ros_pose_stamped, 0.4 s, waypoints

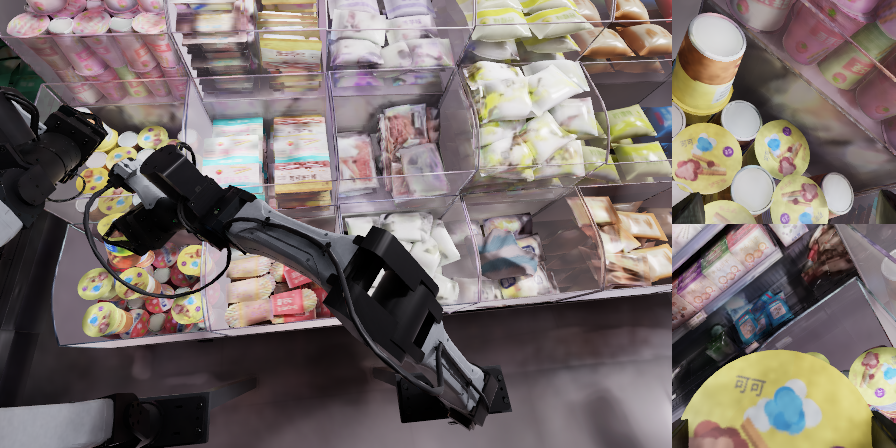R 313 285 209, 0 93 -37, 81 -22 -54, 66. L 485 370 245, 83 16 -53, 45 -75 48, 68. Camera 83 -38 705, 39 -7 -92, -8 -100 4
right_pose: {position: {x: 0.3129, y: 0.2853, z: 0.2086}, orientation: {x: -0.736, y: -0.378, z: -0.259, w: 0.498}}
right_gripper: {position: 0.0659}
left_pose: {position: {x: 0.4847, y: 0.3702, z: 0.2454}, orientation: {x: 0.806, y: 0.338, z: 0.475, w: 0.100}}
left_gripper: {position: 0.0675}

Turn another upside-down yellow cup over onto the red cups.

right_pose: {position: {x: 0.3257, y: 0.3195, z: 0.1483}, orientation: {x: -0.727, y: -0.531, z: -0.318, w: 0.298}}
right_gripper: {position: 0.0517}
left_pose: {position: {x: 0.5737, y: 0.4329, z: 0.2197}, orientation: {x: 0.841, y: 0.294, z: 0.436, w: -0.129}}
left_gripper: {position: 0.0674}
